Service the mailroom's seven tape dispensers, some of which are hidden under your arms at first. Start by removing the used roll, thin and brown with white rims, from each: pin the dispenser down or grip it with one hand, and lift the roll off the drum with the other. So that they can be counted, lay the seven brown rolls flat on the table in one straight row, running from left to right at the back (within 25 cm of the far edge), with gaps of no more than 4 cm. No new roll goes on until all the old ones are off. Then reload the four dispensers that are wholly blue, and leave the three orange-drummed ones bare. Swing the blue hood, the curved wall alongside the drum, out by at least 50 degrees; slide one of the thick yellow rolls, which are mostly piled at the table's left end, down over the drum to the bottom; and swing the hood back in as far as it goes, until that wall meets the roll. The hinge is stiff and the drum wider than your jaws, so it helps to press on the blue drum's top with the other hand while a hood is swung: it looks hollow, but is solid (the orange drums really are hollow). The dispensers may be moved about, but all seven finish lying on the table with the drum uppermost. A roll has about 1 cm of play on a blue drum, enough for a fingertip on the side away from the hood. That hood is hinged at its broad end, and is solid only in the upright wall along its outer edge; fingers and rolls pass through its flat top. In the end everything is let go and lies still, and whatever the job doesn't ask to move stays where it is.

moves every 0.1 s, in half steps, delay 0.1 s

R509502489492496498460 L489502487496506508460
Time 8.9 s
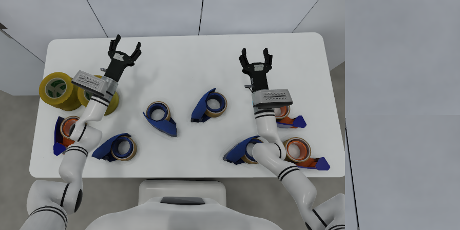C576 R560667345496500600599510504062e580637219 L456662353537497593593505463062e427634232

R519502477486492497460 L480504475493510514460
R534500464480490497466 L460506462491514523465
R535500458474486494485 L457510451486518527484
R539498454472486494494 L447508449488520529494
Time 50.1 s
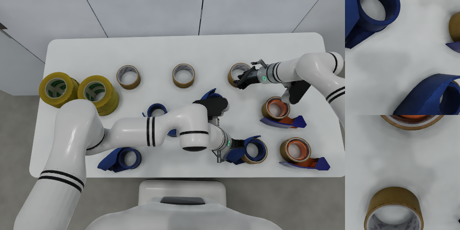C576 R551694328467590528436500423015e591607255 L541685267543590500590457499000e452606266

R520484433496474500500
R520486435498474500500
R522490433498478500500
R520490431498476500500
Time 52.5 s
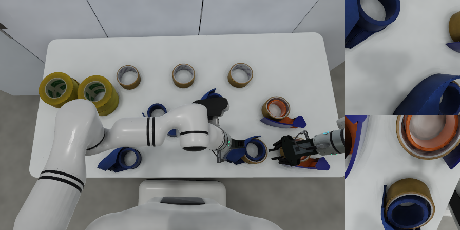C576 R571684260448585490519500402015e619600217 L541685267543590500590457499000e452606266

R505498482500494502500
R505498480498494502500
R507498482
R507498484500496502500
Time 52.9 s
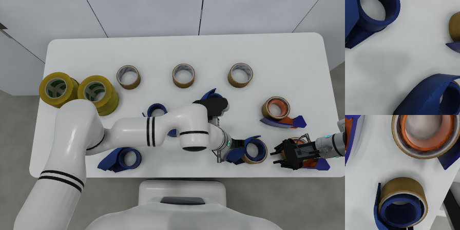C576 R572684257448584487523500403015e619599216 L541685267543590500590457499000e452606266

R505500488
R502500494
hold
hold
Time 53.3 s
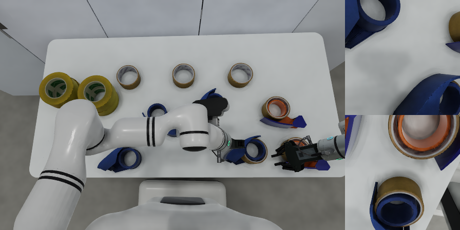C576 R572684256447584487525501403015e619599215 L541685267543590500590457499000e452606266

R492514494 L502508500
R487530489 L504516500
R475546482 L504524498
R469554480 L504528498
R473556486 L506532498
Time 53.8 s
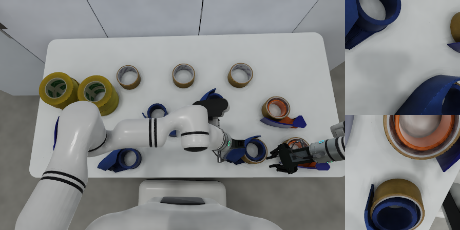C576 R569690254447584487525501403015e618602215 L542688268544590500590456499000e453607265

R482550493498502500500 L508530498
R490536497 L506522496e510494503
R494528502 L508520496e512490505
R500528508 L510518503
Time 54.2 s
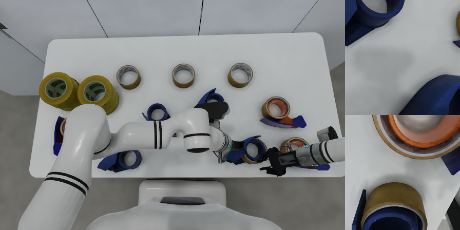C576 R565699252447584487524500403015e615608215 L544693267544590500590456499000e455608264

R502520506 L506514502
R500516502 L506514496
R500516500 L506516498
R502514500 L506514496
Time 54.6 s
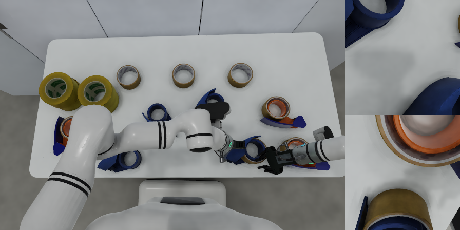C576 R565703253447584487524500403015e614610216 L545696268544590500590456499000e456608264

R502508500500500498485 L502514496e506490504
R502506500500500498485 L500516496e506488506
R500502498500498500494 L498510504
R500502498500498500495 L494508504
